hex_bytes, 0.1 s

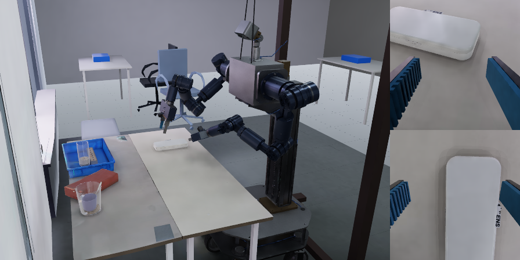R -190 718 1988, -26 96 -5, -37 -5 93, 70. L -6 765 1955, -57 47 67, 76 0 64, 49. Camera 855, 0 34 94, 100 0 0

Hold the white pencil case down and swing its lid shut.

done
